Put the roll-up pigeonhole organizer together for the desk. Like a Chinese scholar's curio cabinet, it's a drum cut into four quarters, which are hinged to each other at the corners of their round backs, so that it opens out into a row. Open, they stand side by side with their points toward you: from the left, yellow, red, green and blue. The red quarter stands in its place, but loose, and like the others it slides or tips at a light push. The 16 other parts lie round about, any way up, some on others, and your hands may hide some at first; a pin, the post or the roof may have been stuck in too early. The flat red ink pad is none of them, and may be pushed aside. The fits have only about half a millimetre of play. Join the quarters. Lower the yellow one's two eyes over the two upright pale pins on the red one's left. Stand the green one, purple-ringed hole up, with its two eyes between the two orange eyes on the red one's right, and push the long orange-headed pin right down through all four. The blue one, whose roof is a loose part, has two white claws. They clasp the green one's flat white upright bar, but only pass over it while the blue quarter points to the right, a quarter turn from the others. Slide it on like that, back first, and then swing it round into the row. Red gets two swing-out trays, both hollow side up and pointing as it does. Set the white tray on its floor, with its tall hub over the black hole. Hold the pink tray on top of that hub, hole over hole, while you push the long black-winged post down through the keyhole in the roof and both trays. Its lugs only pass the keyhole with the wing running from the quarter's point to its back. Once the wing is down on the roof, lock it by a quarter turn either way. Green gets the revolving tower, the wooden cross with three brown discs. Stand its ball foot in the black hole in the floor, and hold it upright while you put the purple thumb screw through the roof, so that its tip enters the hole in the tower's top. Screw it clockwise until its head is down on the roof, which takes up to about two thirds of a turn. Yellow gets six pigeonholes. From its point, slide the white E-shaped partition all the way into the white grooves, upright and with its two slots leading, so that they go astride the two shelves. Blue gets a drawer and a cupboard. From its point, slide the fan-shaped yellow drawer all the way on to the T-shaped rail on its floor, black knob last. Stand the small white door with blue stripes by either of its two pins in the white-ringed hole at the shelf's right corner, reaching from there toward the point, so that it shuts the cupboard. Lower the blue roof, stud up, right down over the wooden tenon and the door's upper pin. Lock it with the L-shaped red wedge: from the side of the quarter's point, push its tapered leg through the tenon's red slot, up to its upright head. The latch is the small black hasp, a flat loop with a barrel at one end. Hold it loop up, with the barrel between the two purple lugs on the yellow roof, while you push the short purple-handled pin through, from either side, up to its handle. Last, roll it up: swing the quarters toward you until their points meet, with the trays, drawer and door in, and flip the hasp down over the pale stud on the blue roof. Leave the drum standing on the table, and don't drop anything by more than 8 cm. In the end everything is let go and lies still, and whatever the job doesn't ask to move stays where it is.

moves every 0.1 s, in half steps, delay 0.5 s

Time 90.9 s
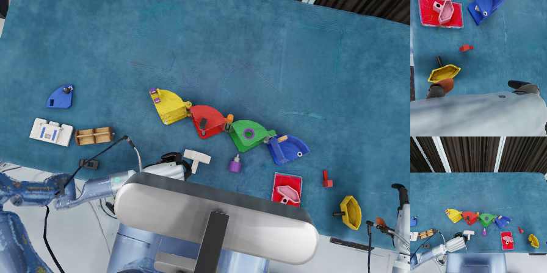C579 R606725252482585549523455586082e599654168 L479759281517584552598490483027e395680258

hold
hold
hold
L500506502
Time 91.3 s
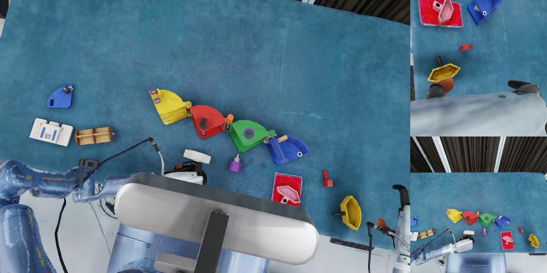C579 R606724251482585550523455586082e599655167 L489764278517582555595501470027e402680262

L501512504
L500512502
L502512500
L502512502
L502512502
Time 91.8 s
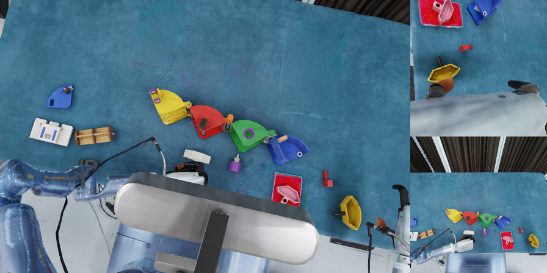C579 R606724251482585550523454586082e599655167 L489764278517582555595501469027e403680263

L502512502500498500500
L502512502
L501512504
L501512504
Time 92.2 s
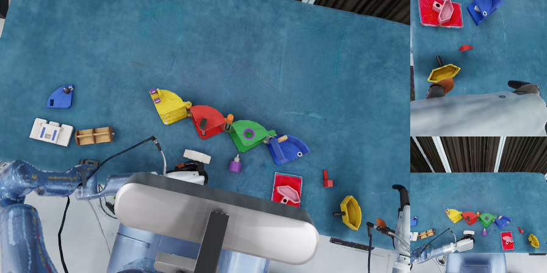C579 R606724251482585550523454586082e599655167 L489766279517582555595501469028e404682262

L500514502
L500512502
L501512504
L503512503
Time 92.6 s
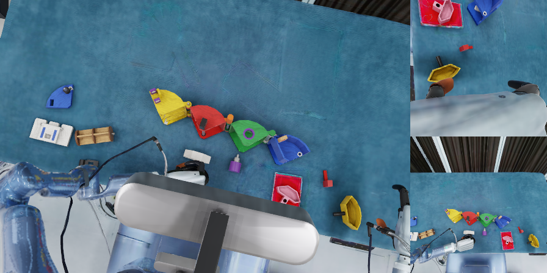C579 R606724251482585550523454586082e599655167 L489768279516582555595501470028e406684262

L502512502
L502512502
L502512502
L502508502
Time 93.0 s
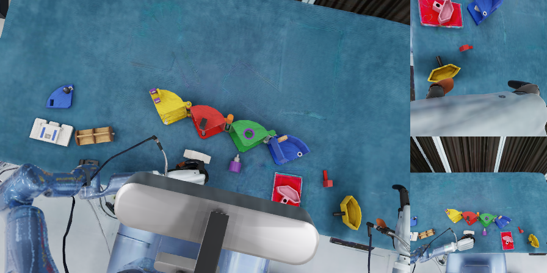C579 R606724251482585550523454586082e599655167 L489771280516582555595501470028e407686261

L502504500
hold
hold
hold
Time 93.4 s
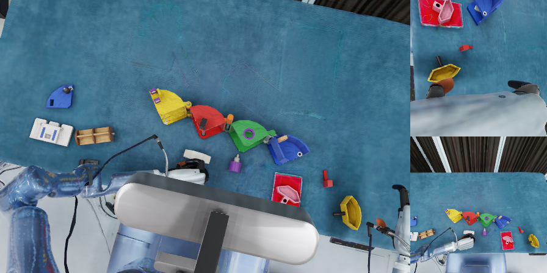C579 R606724251482585550523455586082e599655167 L489773281516582555595501470028e409688260

L502500498500500500469
L502500498500500500469
L500500498500500500491
L500500500500500500491
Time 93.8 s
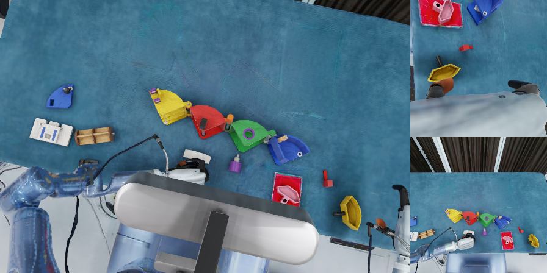C579 R606724251482585550523455586082e599655167 L490774281516582555595501470028e409689260

L500500500500500500491
hold
hold
hold
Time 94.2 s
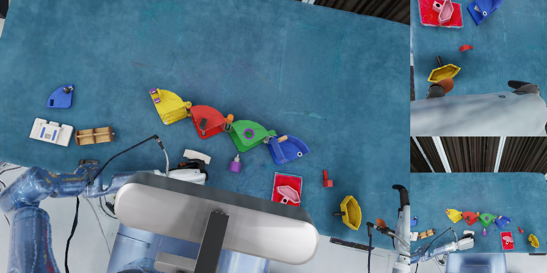C579 R606724251482585550523455586082e599655167 L490774281516582555595501470014e409688260

hold
R484498500503496493460 L500486500
R465498500503492485460 L500472500498500500491
R432496497506484474465 L504446501488496503491
R409492496511478467488 L508430500480494504491
R392492496512474462494 L515410495466492506491
R390492494513474458500 L516404490457488508491
R386492495513472458500 L522396489452488507491
R386490495511470459500 L522400487451488509491
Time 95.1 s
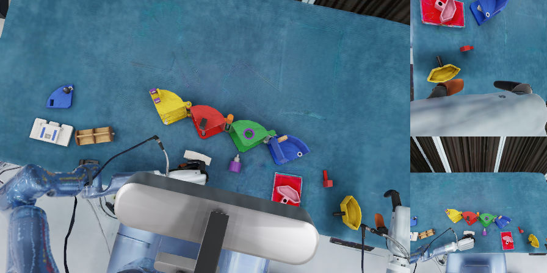C579 R601724251488586550515452586042e598657166 L490770280516583553595501470014e408684262

R386490495511470459500 L523400493453488509491
R388494495513472456500 L523400491453488509491
R387496499515472456500 L521408493459490507491
R387496501515470458500 L518416496465492508491
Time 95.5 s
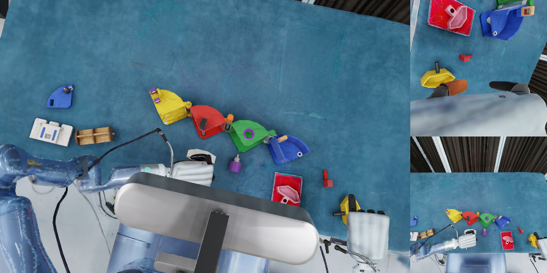C579 R580723250505583556484445582032e597665164 L494754277509596528597497477014e406666269

R389496507517468457500 L516430496471494507491
R392498512519468457500 L514440499478496503491
R393500518521468458500 L509458502484496504491
R396498521523466458500 L507466505488498503491
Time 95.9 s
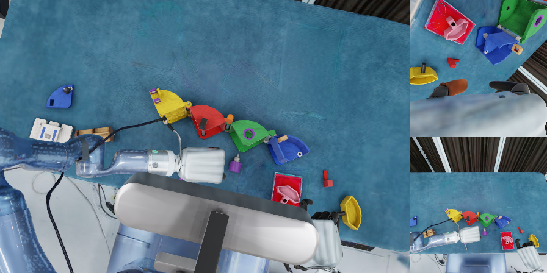C579 R558721249519573566450450571032e595672164 L499734272503599489599496489014e412643272

R401500526525466457500 L505480505
R405502532528466459500 L501492506
R411504534528466461500 L499498504
R420504535528468463500 L499498504
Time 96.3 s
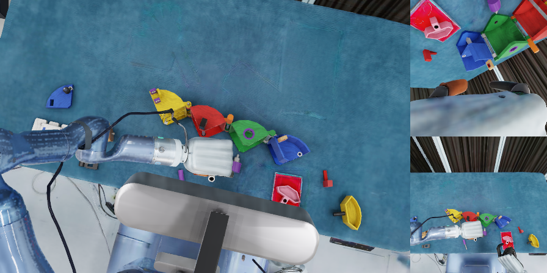C579 R534721251525553581420465548032e594680169 L502721270500594465600499495014e419629270

R435504529524472470500 L501498504
R444502525521476475500 L501498504
R459500519516484480500
R469500515511488485500
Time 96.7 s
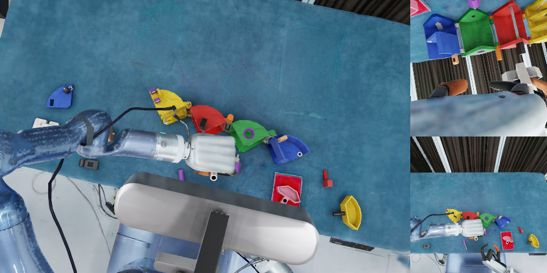C579 R515721257517530594404485522032e594686180 L502719270499593463600499495014e421626269

R483500508505494493500
R495498503
hold
hold
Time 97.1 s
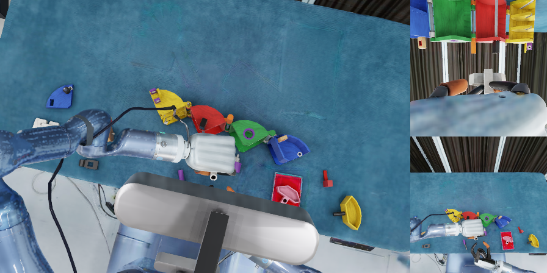C579 R505722262506515599400500506032e593688190 L502719270499593463600499495014e421626269

hold
R500502518
R503504530498500500500
R501502524
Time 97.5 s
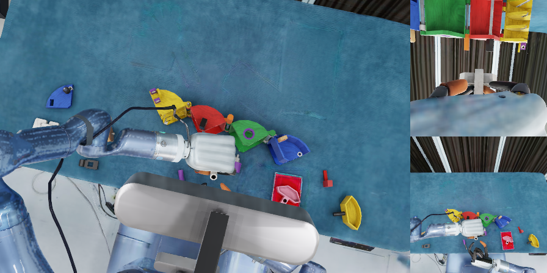C579 R502722263503512599400504503032e593688194 L502718271499593463600499495014e421626269

R500500518
R501500520
R501500520
R500500516498500500500
R499500515
R499500515
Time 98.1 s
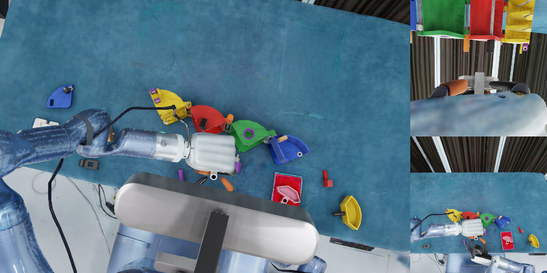C579 R502723267503512599400504503032e592688197 L502718271499593463600499495014e421626269

R501502514
R501502514
R500500510
R499498504
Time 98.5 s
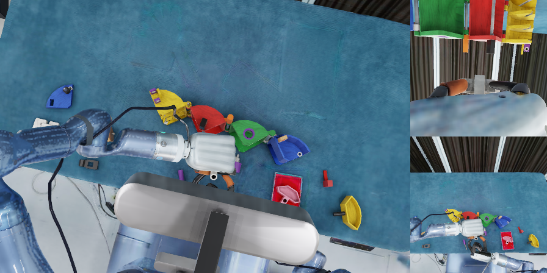C579 R502723270503513599400504503032e592687199 L502718271499593463600499495014e421626269

hold
hold
hold
R500500500500500500470
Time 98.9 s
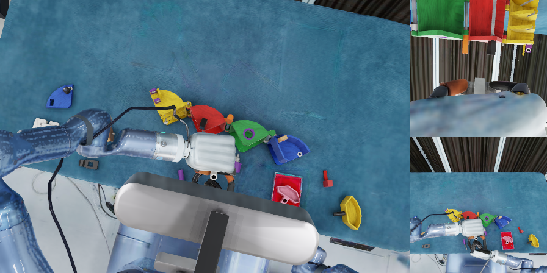C579 R502724273503513599400505503032e591687201 L502718271499593463600499495014e421626269

R500500500500500500470
R500500500500500500489
R500500500500500500489
R500500500500500500489
hold
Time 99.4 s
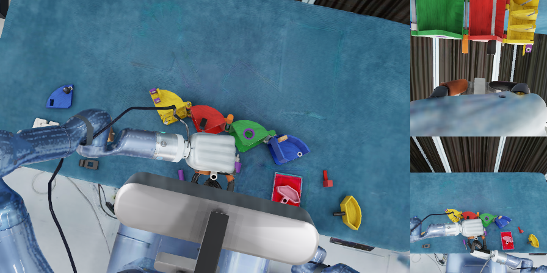C579 R502723273503513599400504503023e591687202 L502718270499593463600499495014e421626269

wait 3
L498500500500500500525
L498500500500500500525
L500500500500500500516
L502500498500500500506
hold
L501498496
hold
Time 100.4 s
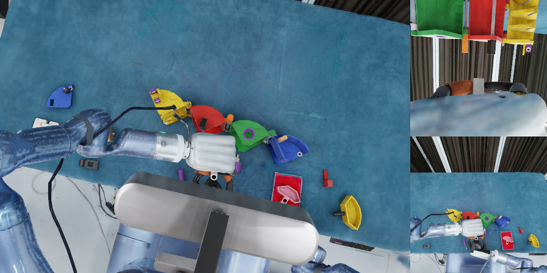C579 R502723273503513599400504503015e591687202 L502718271499593463600499495020e421626269

hold
hold
hold
hold
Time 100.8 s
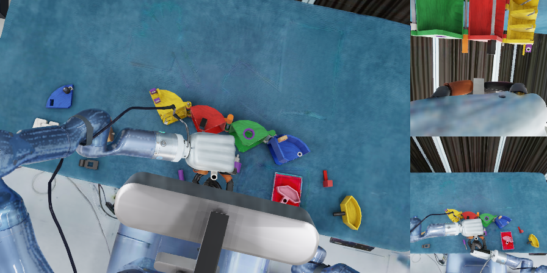C579 R502723273503513599400504503015e591688201 L502719271499593463600499495027e421626269

R502518502494506501490 L501482504
R505536503488514503490 L500464508
R506570509476522503490 L497460521502490500500
R507592513466528506490 L493468530500480500500
R487604525463528508490 L489486533498472498500
R467608536461524511490 L490500535498468498500
R452598540464518512490 L485518540491454498500
R448588541468512511490 L484526547491444496500
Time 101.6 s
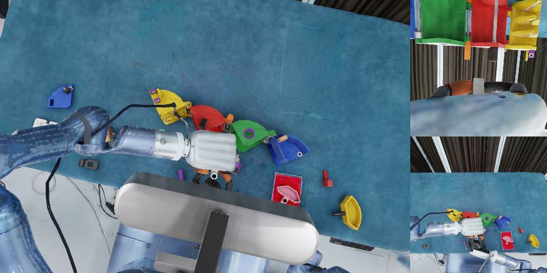C579 R503728274509519598400504509014e589692199 L502714272500593463600499496027e420623267

R451570536474510510490 L482536545485438495500
R460558530479508507490 L485536540484436493500
R470542521485506505490 L483536545487436495500
R479530515489504505490 L485536544487436495500
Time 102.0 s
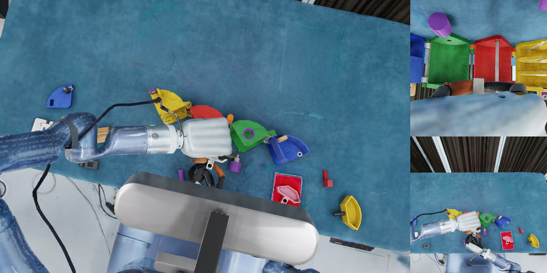C579 R499749279524544587403503525014e579704196 L501711279509593464599497517027e415622265

R488514509495502503490e489498525 L487536544490442494500
R495504503e501494520 L489536541493446495500
L491530533493456497500
L496524528495464497500
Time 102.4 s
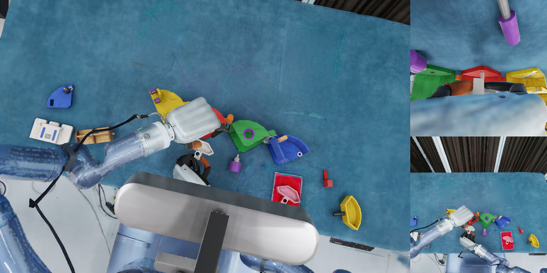C579 R490765287527561575405502532014e567711202 L497718292529590468579496561027e416628268

L497518523498474498500
L498514517498482498500
L502506508498492498500
hold
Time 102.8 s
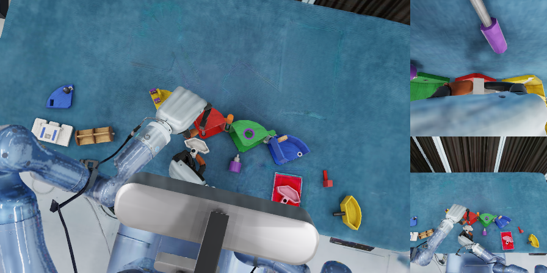C579 R488766288526563573405501533014e564711205 L494723301542588477553497585027e425634272

hold
hold
hold
hold
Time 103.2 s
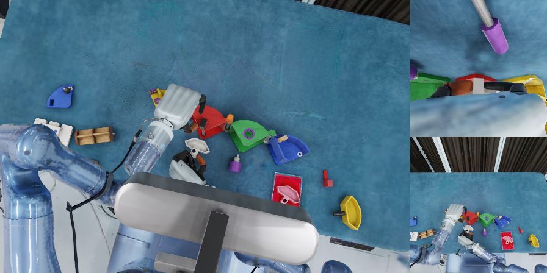C579 R488766288526563573406502533014e564711205 L493726305546587483537499593027e430638274

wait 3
L503516497500498500513
L507528496500498500513
L505524495500498500508
L502520498
L502520500
L502522498
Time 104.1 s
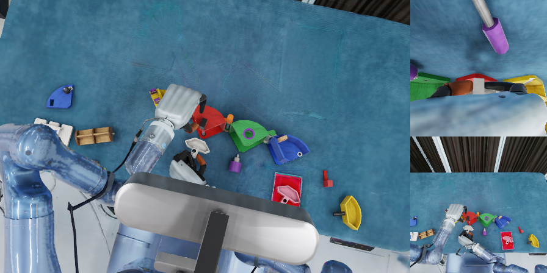C579 R488766288526563573406502533014e564711205 L493727305547587483537499593032e431639274

L502518500
L500514500
L500512500
L500514500
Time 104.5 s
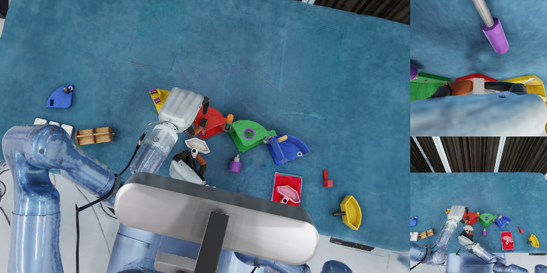C579 R488767288526563573406502533014e564711205 L495731304547586483536499593036e433643275

L500514500
L498510500
L496504501
hold
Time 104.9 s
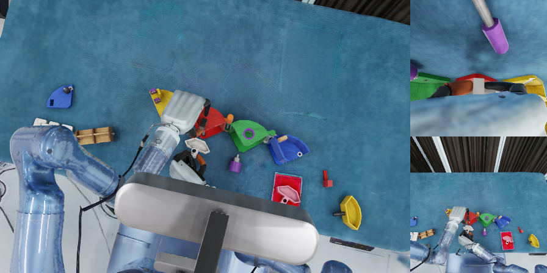C579 R488767288526563573406502533014e564711205 L496734304547586483536499593036e434647275

hold
hold
L498500500500500500461
L498500500500500500461
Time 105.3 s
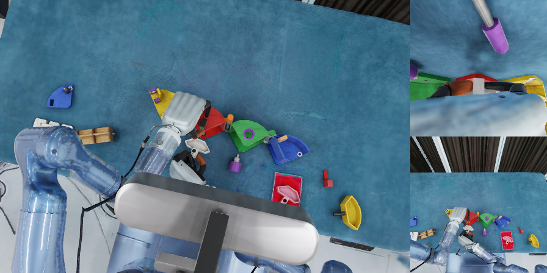C579 R488767288526563573406502533014e564711205 L496736304547586483536499593036e435649275

L498500500500500500482
L498500500500500500482
L500500500500500500482
hold
hold
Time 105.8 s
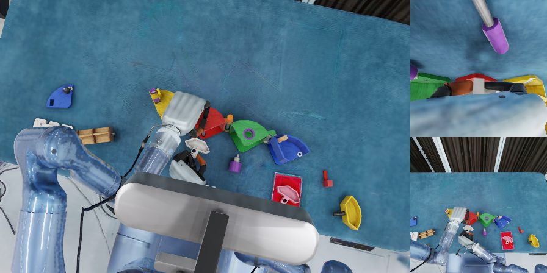C579 R488767288526563573406502533014e564711205 L496736304547586483536499593023e435649275

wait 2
L500500500500504500490
L500498500500508500490
L500496500500506500490
L500492502
L500490502
L500490502
L502492502
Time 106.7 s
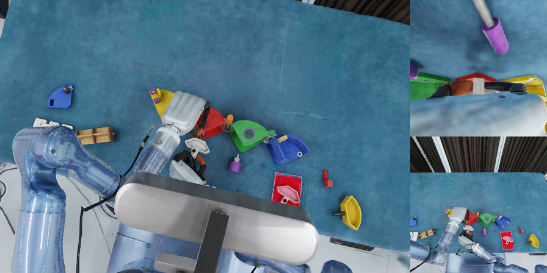C579 R488767288526563573406502533014e564711205 L496736304547586482538499592023e434648275

L502496500
L502498500
L502498502
L504498501
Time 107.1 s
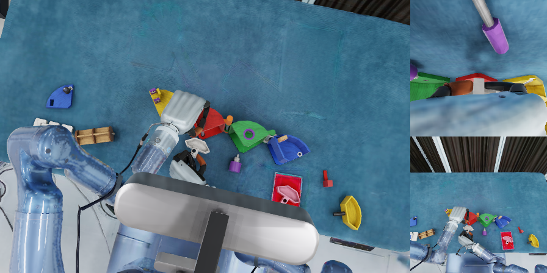C579 R488767288526563573406502533014e564711205 L495735304547586481539499592023e433647275

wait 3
L500494500500504500490
L500488498500508500490
L496484499502508500490
L496486499
L498486500
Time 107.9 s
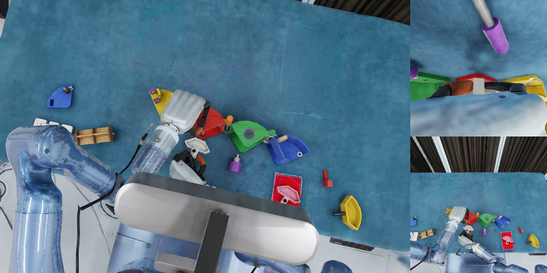C579 R488767288526563573406502533014e564711205 L495735304547586481539499592023e433646275

L498486500
L498486500
L498486500
L498486500
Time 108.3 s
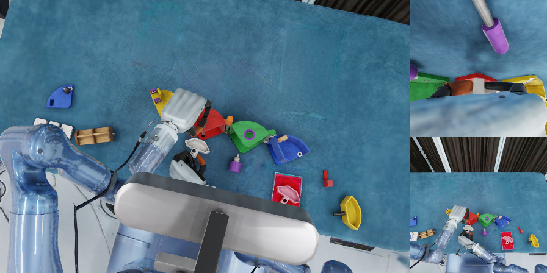C579 R488767288526563573406502533014e564711205 L495733304546587480543498590023e431644275

L500486500
L498486500
L498486500
L498486500
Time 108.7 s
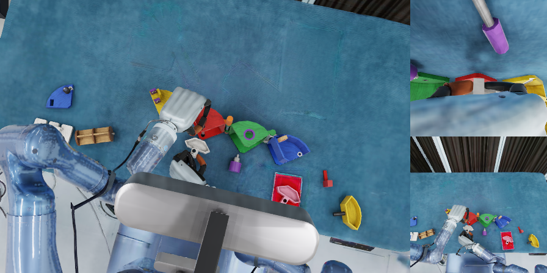C579 R488767288526563573406502533014e564711205 L495730304546586480543498590023e430642274

L500486500
L500486500
L500486500
L498484500
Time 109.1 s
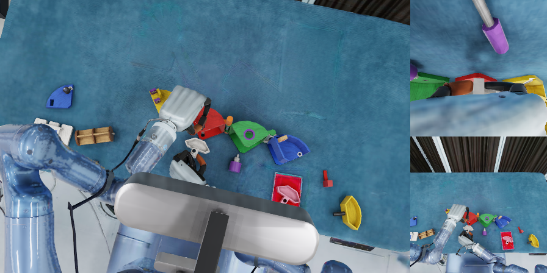C579 R488767288526563573406502533014e564711205 L495727304546586480543498590023e430639274

L498486500
L498486500
L500486498
L500486500
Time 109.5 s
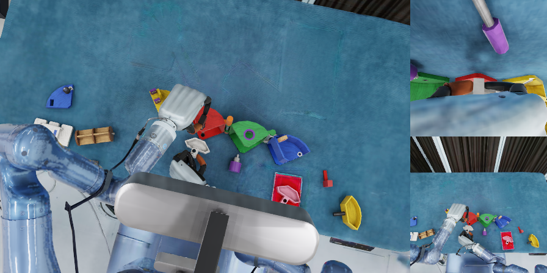C579 R488767288526563573406502533014e564711205 L495725304546587480543498590023e429637273

L500486500
L498486500
L498486500
L500486498
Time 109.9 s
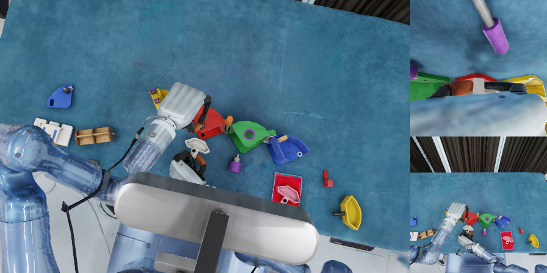C579 R488767288526563573406502533014e564711205 L495722304546587480543498590023e429634272

L500484498
L500486500
L500486500
L500486498
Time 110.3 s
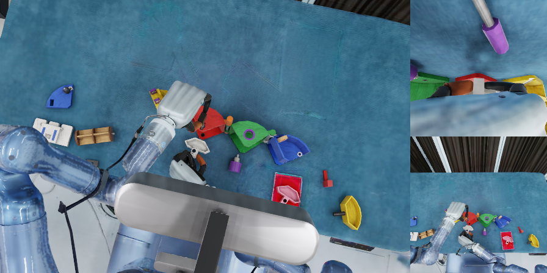C579 R488767288526563573406502533014e564711205 L495719304546586480543498590023e428631272

L498486498
L498486500
L500486500
L500486500
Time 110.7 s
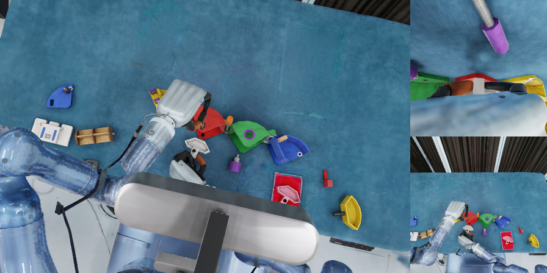C579 R488767288526563573406502533014e564711205 L495717304546587480543498590023e428629271

L500486498
L500486498
L500486500
L500492500
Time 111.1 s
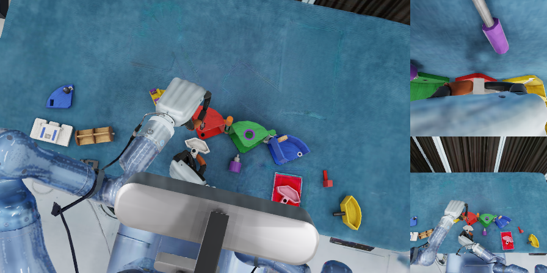C579 R488767288526563573406502533014e564711205 L495714304546587480543498590023e427626269

hold
hold
hold
R501500506
